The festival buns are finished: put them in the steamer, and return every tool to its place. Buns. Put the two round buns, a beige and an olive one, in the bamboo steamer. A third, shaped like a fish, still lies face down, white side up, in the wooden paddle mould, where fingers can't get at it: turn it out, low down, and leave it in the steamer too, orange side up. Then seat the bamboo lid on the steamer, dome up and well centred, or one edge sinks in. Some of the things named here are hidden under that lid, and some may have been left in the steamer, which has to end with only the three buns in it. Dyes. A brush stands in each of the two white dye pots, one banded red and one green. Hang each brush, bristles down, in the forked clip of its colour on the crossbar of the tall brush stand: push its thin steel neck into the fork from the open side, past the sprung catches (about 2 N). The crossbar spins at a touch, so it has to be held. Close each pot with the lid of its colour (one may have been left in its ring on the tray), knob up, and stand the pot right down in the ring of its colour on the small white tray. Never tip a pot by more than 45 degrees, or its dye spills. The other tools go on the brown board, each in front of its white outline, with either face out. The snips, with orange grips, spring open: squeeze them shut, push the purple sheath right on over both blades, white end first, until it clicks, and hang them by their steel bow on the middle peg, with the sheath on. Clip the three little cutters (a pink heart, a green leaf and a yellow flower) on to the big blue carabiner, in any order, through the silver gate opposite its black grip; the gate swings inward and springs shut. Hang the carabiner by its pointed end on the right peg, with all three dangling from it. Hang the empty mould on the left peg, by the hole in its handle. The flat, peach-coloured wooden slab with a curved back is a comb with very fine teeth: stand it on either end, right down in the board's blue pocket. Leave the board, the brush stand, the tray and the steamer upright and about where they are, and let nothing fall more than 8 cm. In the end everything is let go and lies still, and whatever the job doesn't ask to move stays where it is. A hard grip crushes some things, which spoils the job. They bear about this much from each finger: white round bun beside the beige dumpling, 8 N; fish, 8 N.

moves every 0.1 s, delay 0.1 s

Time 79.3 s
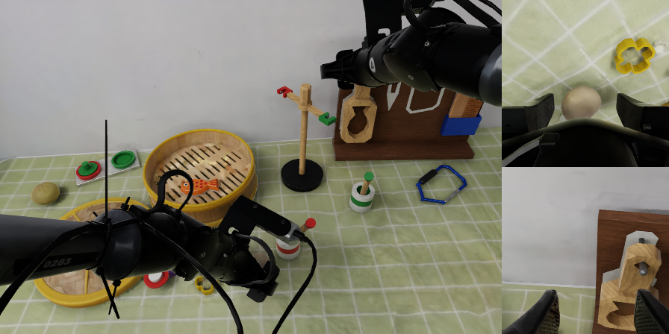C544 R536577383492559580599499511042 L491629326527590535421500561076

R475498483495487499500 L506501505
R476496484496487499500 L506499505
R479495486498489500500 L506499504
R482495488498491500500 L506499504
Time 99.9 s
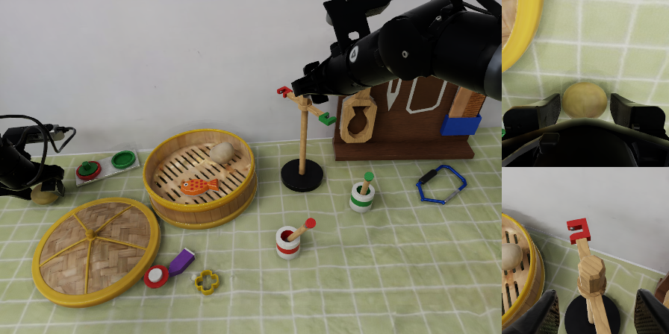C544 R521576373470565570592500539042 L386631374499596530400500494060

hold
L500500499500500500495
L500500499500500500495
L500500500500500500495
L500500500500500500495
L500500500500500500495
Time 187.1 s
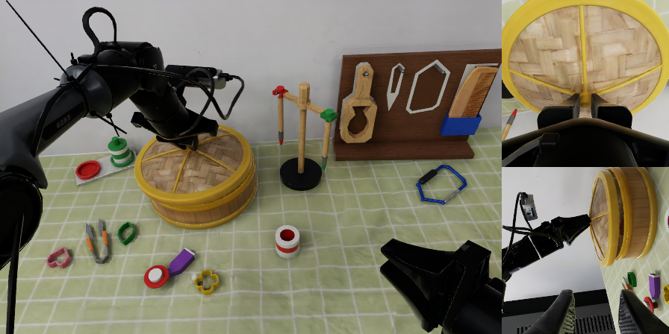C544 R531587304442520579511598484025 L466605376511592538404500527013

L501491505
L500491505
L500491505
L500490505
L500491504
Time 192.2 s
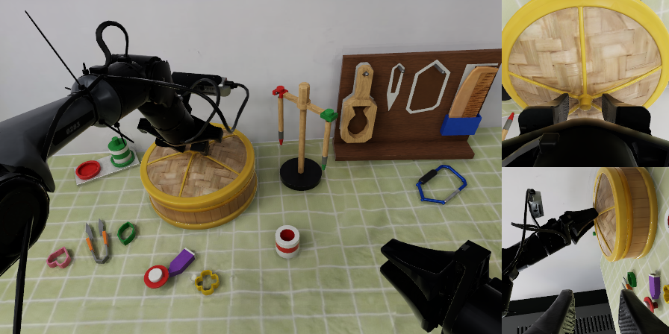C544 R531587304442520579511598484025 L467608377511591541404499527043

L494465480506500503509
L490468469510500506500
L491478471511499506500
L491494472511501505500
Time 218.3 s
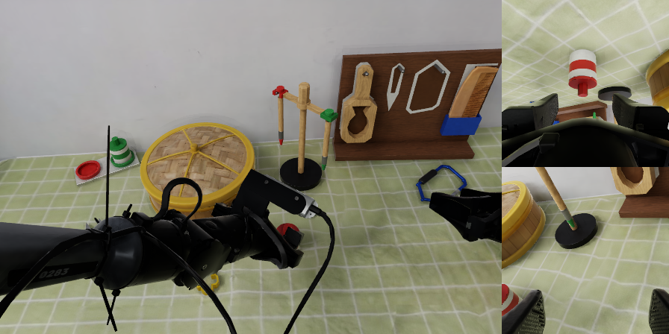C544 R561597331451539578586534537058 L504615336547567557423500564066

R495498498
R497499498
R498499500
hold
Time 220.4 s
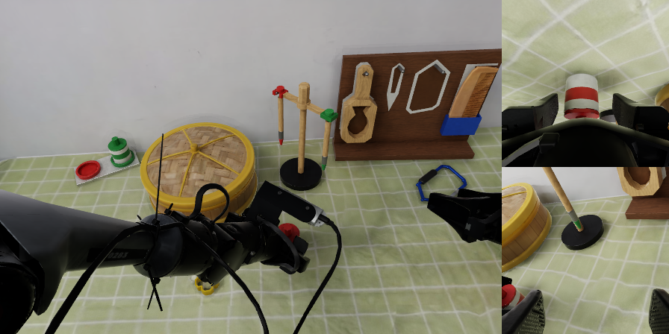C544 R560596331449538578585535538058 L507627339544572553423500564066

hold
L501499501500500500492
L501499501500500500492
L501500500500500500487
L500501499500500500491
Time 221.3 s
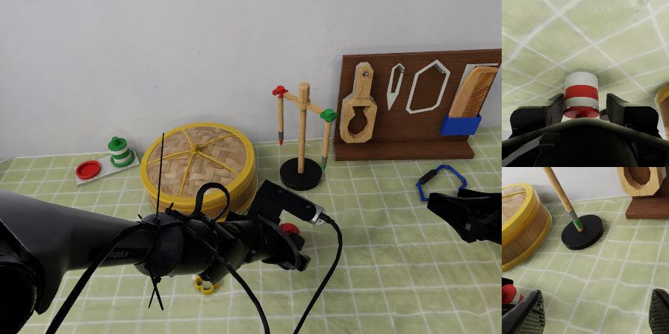C544 R560596331449538578585535538058 L507627339544572554423500564050

L500501499500500500492
L500501499500500500492
L499501499500500501485
L498501500500500501485
L498501500499500501485
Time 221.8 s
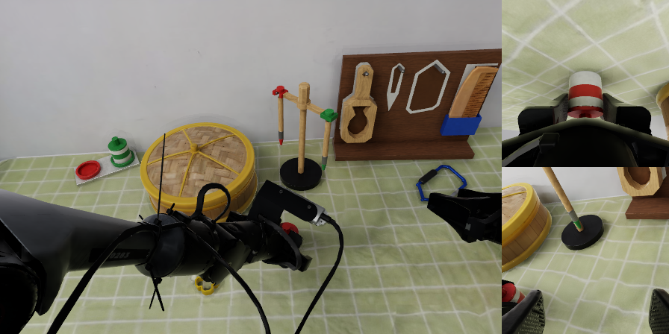C544 R560596331449538578585535538058 L508627339545571554423500564040

L498501500499500500492
L499501499499500500492
L499501499500500501492
hold
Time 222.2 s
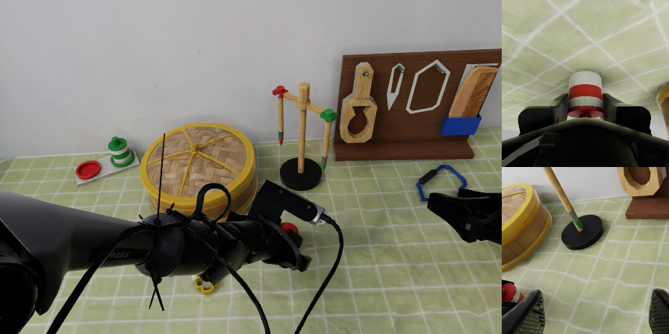C544 R560596331449538578585535538058 L508627339545571554423500564039

hold
hold
hold
hold
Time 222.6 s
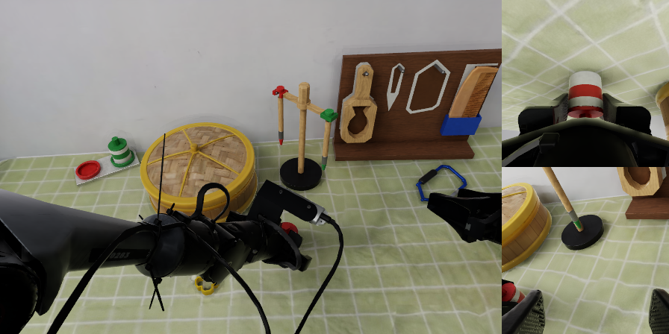C544 R560596331449538578585535538058 L508626339544571554423499564039

L495488499501499499490
L490475499502498498490
L476475498501496501490
L466476501500494502490
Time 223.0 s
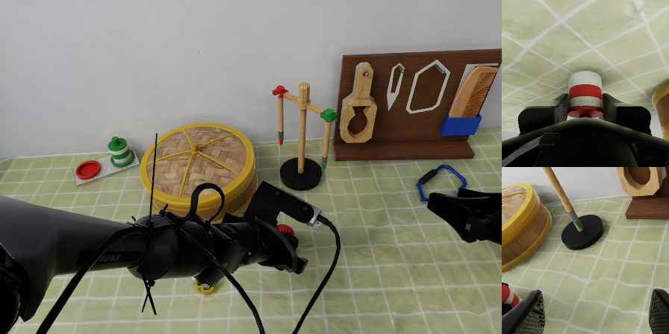C544 R560596331449538578585535538058 L505625338543573554423499563039

L460482501499493504490
L470487502499494502490
L470487501498493502490
L467487501498492502490
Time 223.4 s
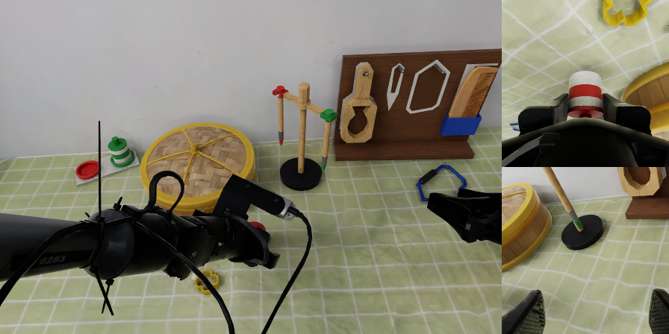C544 R560596331449538578585535538058 L493622337536577553419497558039

L460486501497491503490
L470488502499493502490
L470488502499493502490
L466488503498492501490
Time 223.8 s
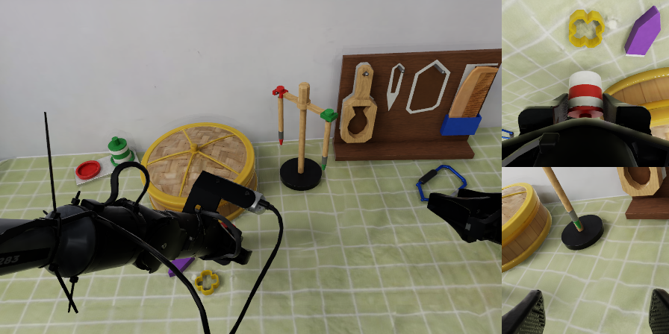C544 R560596331449538578585535538058 L482620336529580552415497552039

L459487503497490501490
L470488503498492500490
L470489505498491500490
L466489507498490500490
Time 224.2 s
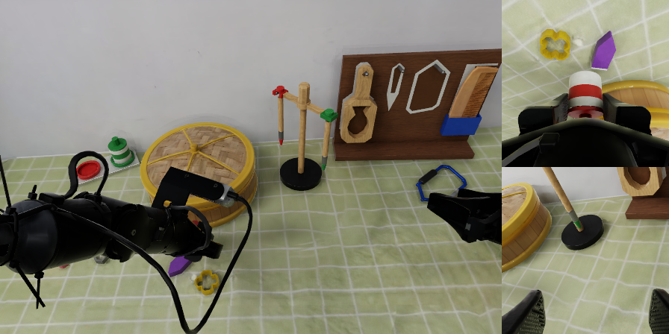C544 R560596331449538578585535538058 L470619336521584550410497544039

L459488509497489500490
L470488509499492499490
L472488513499492499490
L469486519500491498490
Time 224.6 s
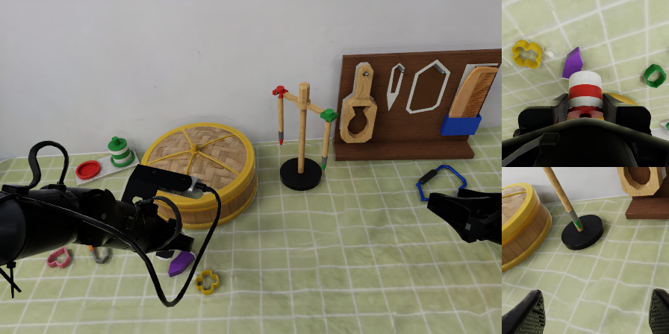C544 R560596331449538578585535538058 L458619336515587546406498534039

L463486523499489498490
L472489519500492499490
L473492521499493499490
L471493525499492499490
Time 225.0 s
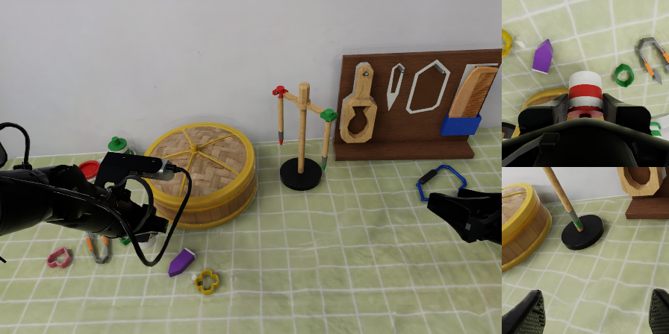C544 R560596331449538578585535538058 L447617341511589545403500524039

L466492530498491498490
L474492524499493498490
L476493526500494498490
L475494530500494498490
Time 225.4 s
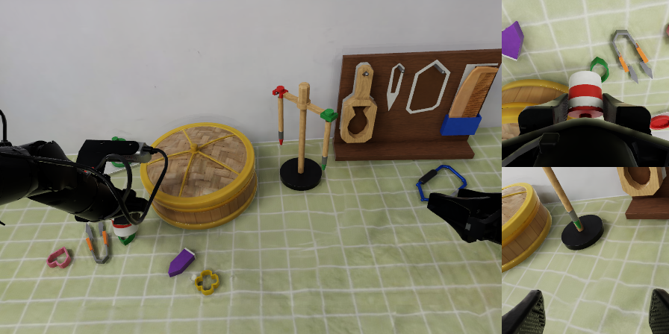C544 R560596331449538578585535538058 L438616347509590542401502516039

L471494536500493498490
L477493529501494498490
L478493529502496498490
L477493533502497498490
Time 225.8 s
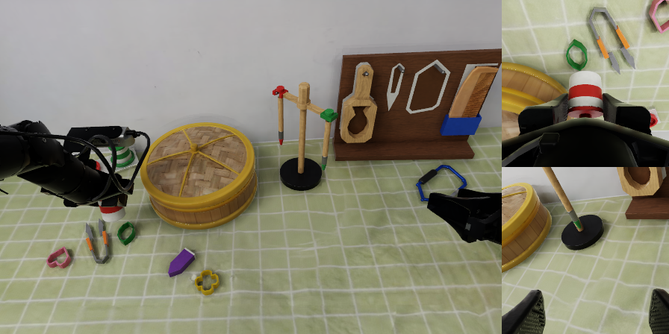C544 R560596331449538578585535538058 L430617356508591541401504509039

L473493539502496497490
L480493530502497498490
L480492530503498498490
L478492532504498498490
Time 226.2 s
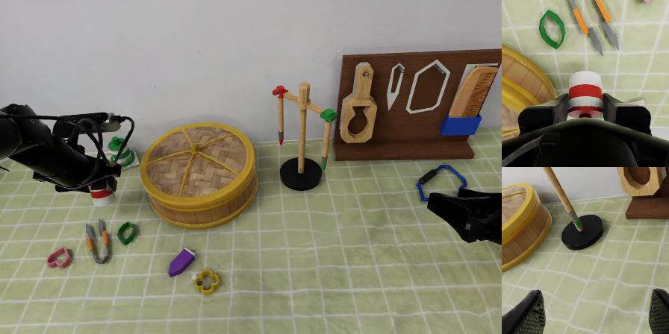C544 R560596331449538578585535538058 L423617365509591541400507506039

L473492538505498497490
L478492530504498498490
L479492530505499498490
L478492533505500498490
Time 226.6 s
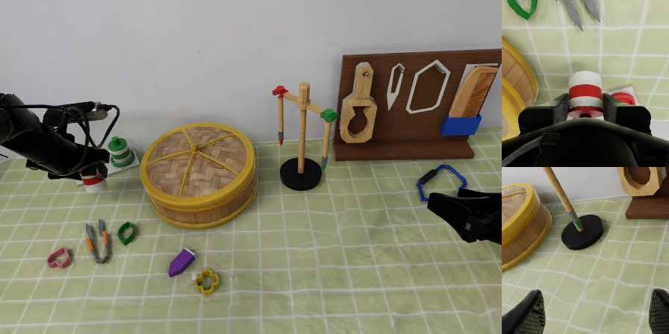C544 R560596331449538578585535538058 L416618374510590542401509505039

L474491538506500498490
L479491529506499499490
L481491526506500499490
L483491525506500499490
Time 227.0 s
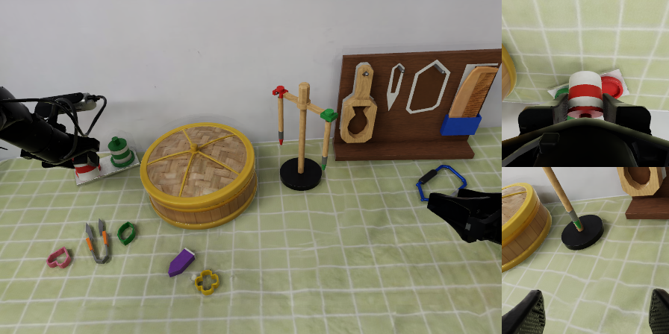C544 R560596331449538578585535538058 L409618384512588545401511505039

L484491525506501499490
L485491522506500500490
L488490518506500500490
L491489514505500500490
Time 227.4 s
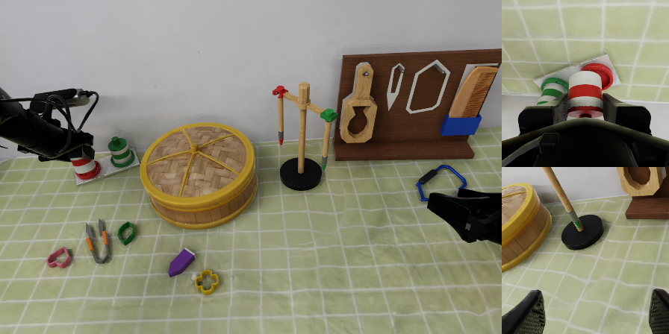C544 R560596331449538578585535538058 L404619390513587548401511506039

L494492510504500500490
L496495508503500500490
L497497507503500500490
L497498507504499500490
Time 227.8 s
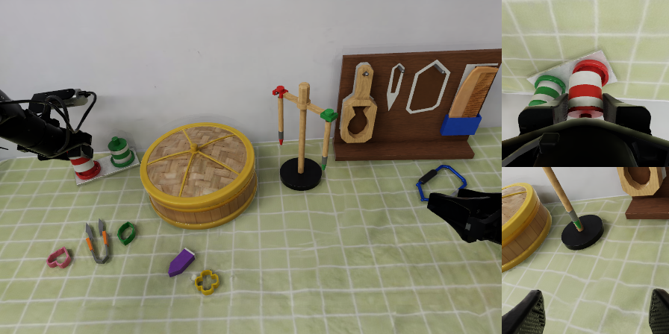C544 R560596331449538578585535538058 L403621391514586549401512507039

L497497507504499500490
L496496508504499500490
L495494507504499501490
L495492507504498501490
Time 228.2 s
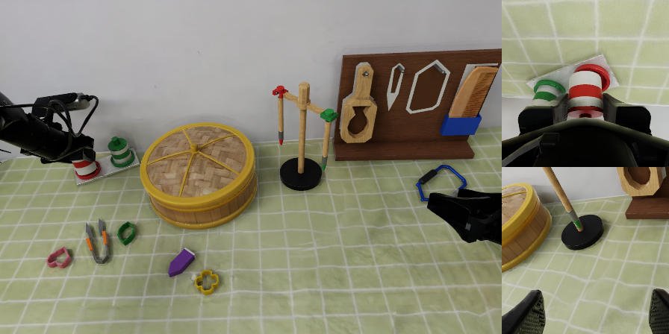C544 R560596331449538578585535538058 L403623392515586548401512508039

L495489507505498501490
L496489507505498501490
L496489507504498501490
L497489506504499501490
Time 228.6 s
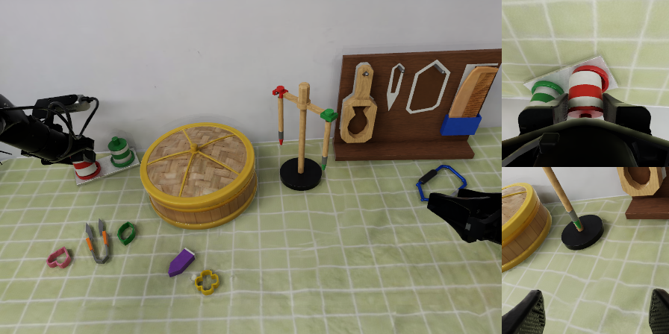C544 R560596331449538578585535538058 L402624392514586549401512507039

L498490504
L498491504
L499493502
L500497501
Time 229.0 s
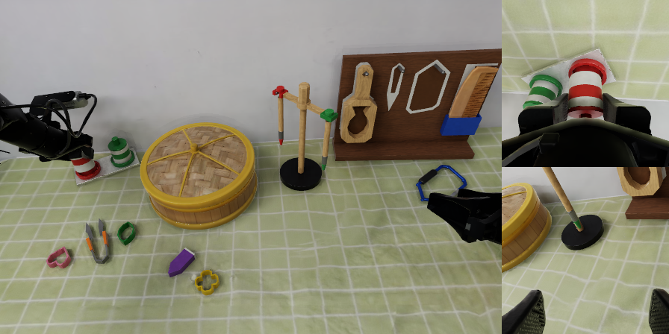C544 R560596331449538578585535538058 L402622393513585551401511507039

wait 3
L500502501
L500504501
L499506502
L499509502
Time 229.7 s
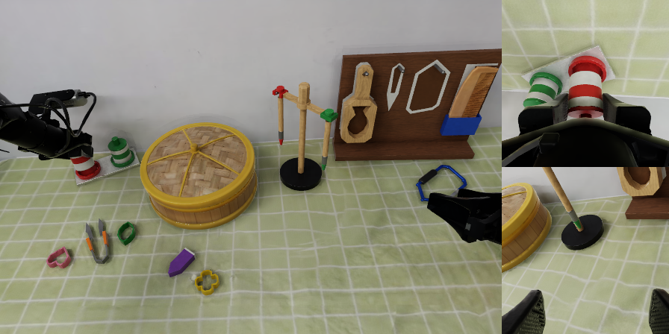C544 R560596331449538578585535538058 L402621394513584552401511507039

L499511502
L499513501500500500490
L499513502502500501490
L498512502504500502490
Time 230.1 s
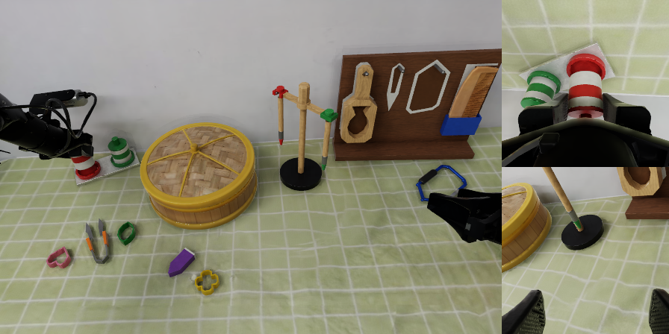C544 R560596331449538578585535538058 L401621395512583554401510507039

L500513499505500502490
L501510497506500503490
L501509496506500503490
L502510496506500503490
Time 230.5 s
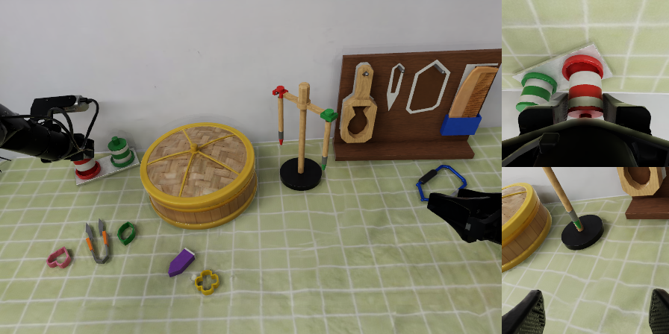C544 R560596331449538578585535538058 L401623395510579560401507508039

L503511496505500503490
L504511495505500503490
L504511495505501503490
L505512495505501503490
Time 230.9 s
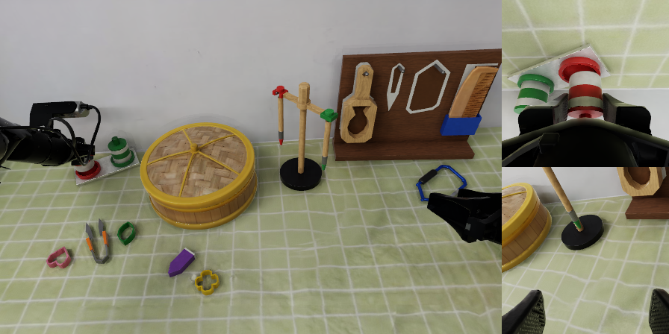C544 R560596331449538578585535538058 L400623395507574567400502507039

L505512495502501502490
L505511495
L504511495
L505512495
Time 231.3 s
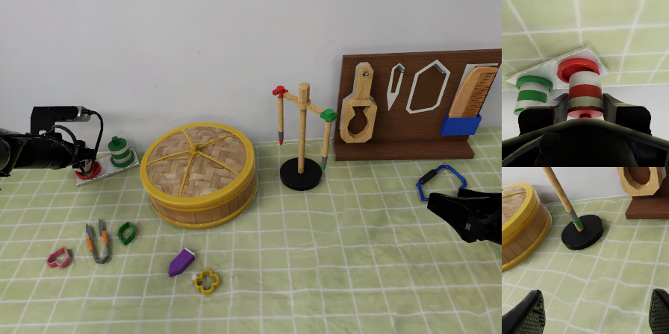C544 R560596331449538578585535538058 L400623395505570571400499508039

L505512495497501499490
L505511495497501499490
L505511495
L504510496
L503510496
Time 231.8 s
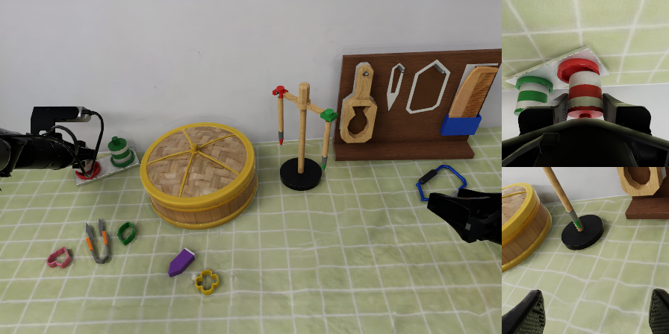C544 R560596331449538578585535538058 L400623395504570571400498508039

L503510496
L503509496
L503509497
L502508497
L502508497
L502507497
L501503497
L501499498
L502496497
L502492498497501498490
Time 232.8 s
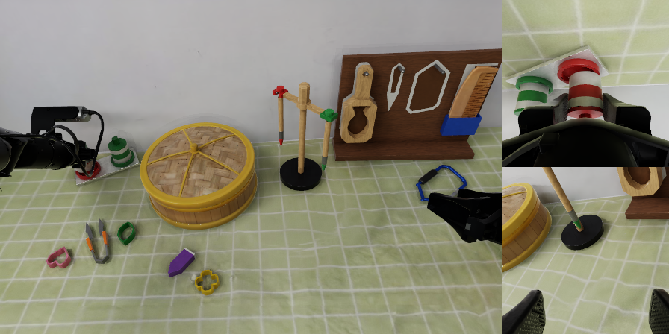C544 R560596331449538578585535538058 L400623395504570571400498507039

L502491498492501496490
L502489499487501493490
L502488500484501493490
L499486500483500493490
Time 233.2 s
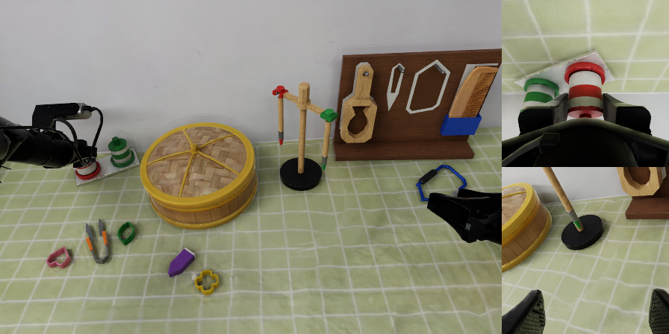C544 R560596331449538578585535538058 L402624393509578562400505508039

L497481503491500496490
L497482503497500498490
L496483505
L495483506504500501490
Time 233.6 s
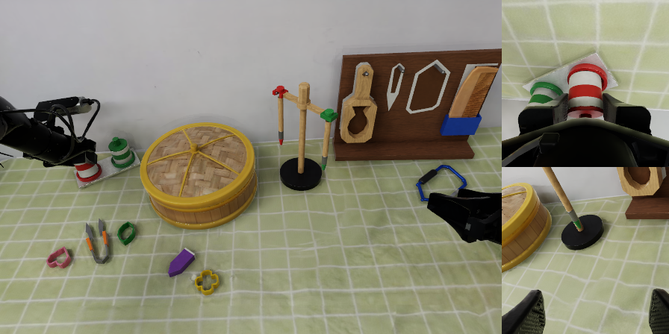C544 R560596331449538578585535538058 L403625392514586550401513507039

L495482507504500502490
L495482507505500502490
L495483507504500502490
L495485507504500502490
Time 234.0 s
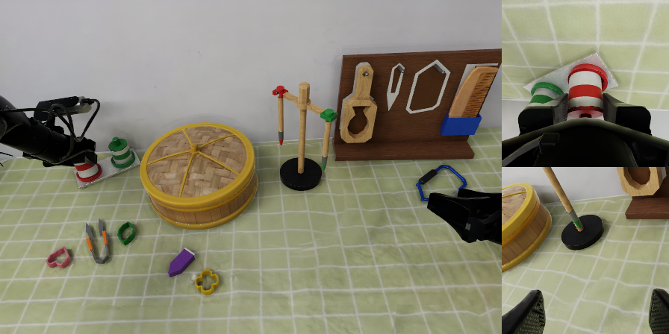C544 R560596331449538578585535538058 L403624392515586549401513507039

L496486506504500501490
L498491503
L500494502
L501494502
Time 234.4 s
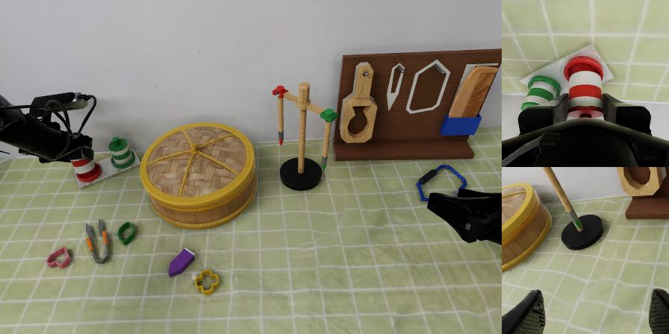C544 R560596331449538578585535538058 L402622393514585551401512507039

L501495502
L501497502
L501498501
hold
